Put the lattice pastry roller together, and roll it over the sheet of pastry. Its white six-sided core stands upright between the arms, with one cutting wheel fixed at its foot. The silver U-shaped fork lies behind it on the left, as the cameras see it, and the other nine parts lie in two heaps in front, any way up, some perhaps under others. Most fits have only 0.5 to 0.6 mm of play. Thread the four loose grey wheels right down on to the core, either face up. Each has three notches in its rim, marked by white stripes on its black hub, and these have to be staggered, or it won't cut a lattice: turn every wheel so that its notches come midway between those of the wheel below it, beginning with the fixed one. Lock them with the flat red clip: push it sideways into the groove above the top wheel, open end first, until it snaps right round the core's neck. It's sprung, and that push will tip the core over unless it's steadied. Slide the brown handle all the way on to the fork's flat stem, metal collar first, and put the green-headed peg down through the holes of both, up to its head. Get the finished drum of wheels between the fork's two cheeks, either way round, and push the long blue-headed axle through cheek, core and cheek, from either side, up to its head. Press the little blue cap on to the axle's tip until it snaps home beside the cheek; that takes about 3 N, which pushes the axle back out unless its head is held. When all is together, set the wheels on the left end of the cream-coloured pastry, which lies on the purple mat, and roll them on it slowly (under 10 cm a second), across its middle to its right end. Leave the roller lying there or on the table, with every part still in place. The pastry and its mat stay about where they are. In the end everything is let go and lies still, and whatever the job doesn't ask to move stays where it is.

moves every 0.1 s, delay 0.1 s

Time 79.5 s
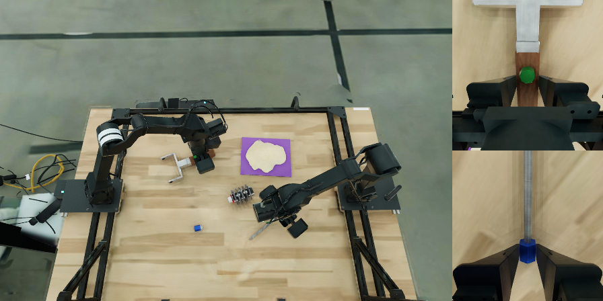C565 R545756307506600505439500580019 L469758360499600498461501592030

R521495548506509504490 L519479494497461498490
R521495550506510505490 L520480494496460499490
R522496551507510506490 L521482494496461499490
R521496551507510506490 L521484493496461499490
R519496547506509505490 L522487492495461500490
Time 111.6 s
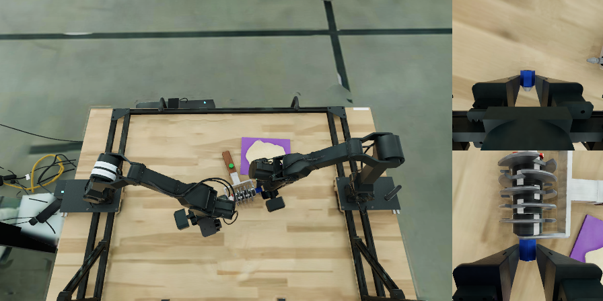C565 R526754328472596501468489594019 L476756304499600501597501526021

L507498510507540491490
L508497510508539492490
L508497509509539492490
L507498509511539493490
L506498508512538493490
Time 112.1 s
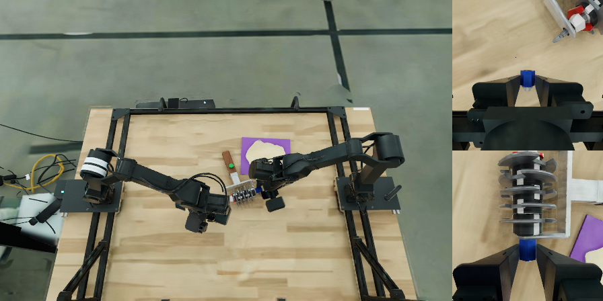C565 R526754328472596501468489594019 L481755309516599507590489457021

L506497508513537494490
L506498508514537494490
L507498507516537494490
L506499506517536495490
L510501508510521497490
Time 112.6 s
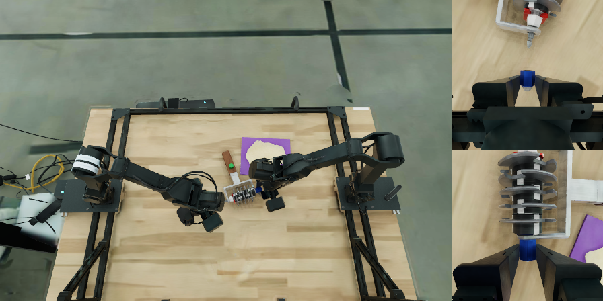C565 R526754328472596501468489594019 L485754312532594512543497410021

L514503509503507499490
L510502507
L504501502
hold
hold
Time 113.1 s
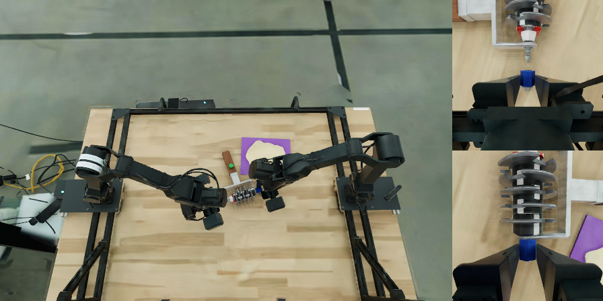C565 R526754328472596501468489594019 L489755315535593514531502405021

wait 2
L504500501
L508500502
L505500501
L505500502
L507500503
L509500503
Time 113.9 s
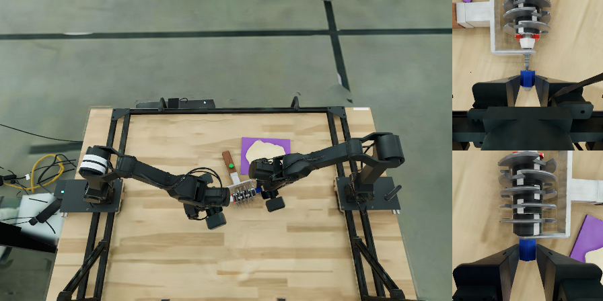C565 R526754328472596501468489594019 L492755316535593513531502405021

L509500503
L509499503
L509499503
L509499503
L510500503
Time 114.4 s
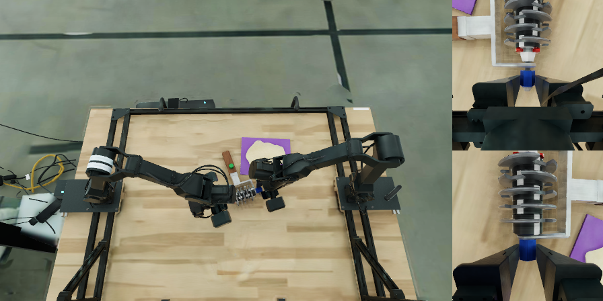C565 R526754328472596501468489594019 L496755317535593513531502405021

L505500501
L503499501
L502499501
L502499501
L503500501
L502500501
L502500501
L502499501
R500500499500500501514 L502500501501500500514
R500500499500500501514 L502501501501500500514
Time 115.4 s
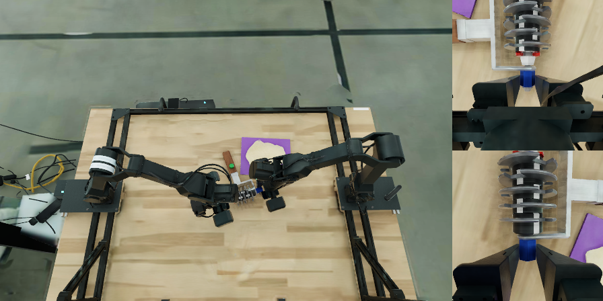C565 R526754328472596501468489594019 L497755317534593513531502405021

R501493499500500500512 L498494499500499499511
R504485499 L490487498
R503474500 L482480495
R502469501 L477476493
R495476503505484497500 L469476496497494501500
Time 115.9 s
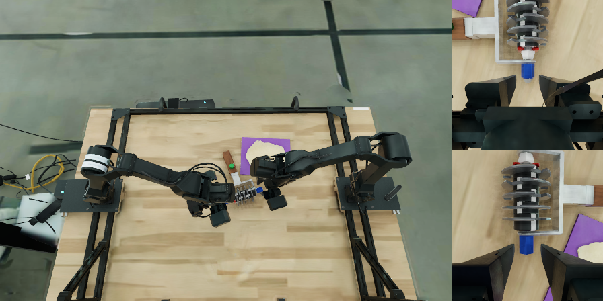C565 R526746328471596501468489594031 L493749316535593513531502405033

R489488506510470492500 L464479500494486501500
R484494507512462491500 L457480505488475500500
R483495508510462491500 L453479509485468500500
R482497509509463491500 L451480511483465501500
R482498509508462491500 L452480511484464501500
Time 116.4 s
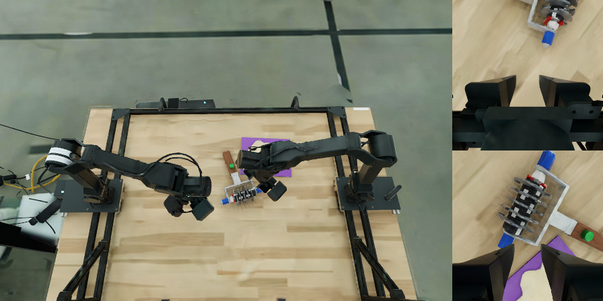C565 R519740331481598503424484563031 L473738318531595511563488424033

R482501508507462491505 L451480511484464501500
R483503508506462491505 L451479510484464501500
R483506508505461491500 L460483508487470502500
R484507508504461491500 L469487507490477502500
R485511507502466492500 L484493503495489501500
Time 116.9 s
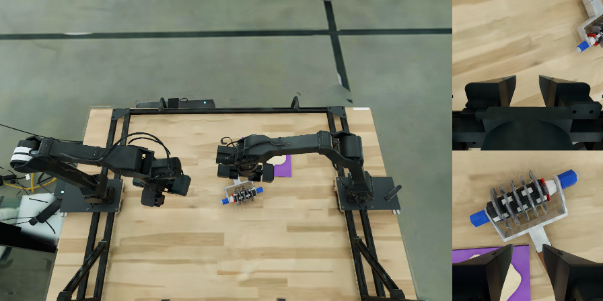C565 R509741334494600503400494500036 L451728322525597504594477476033

R486512506501471493500 L494498501498496500500
R492515504500484496500
R497516501500495498500
R500512500
R500505499
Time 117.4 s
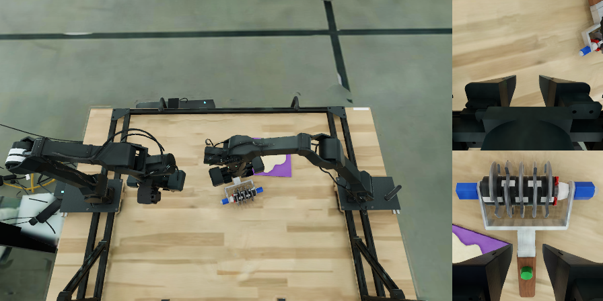C565 R505747336500600503405501468036 L448727323525597503596476483033

hold
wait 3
R501504500
R501507500
R501510499
R501513499
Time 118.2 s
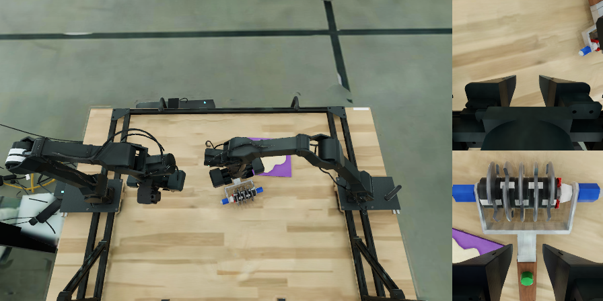C565 R505750336501600503405502468036 L448727323525597503596476483033

R501514499
R501513500
R500510500
R500508500
R501505500
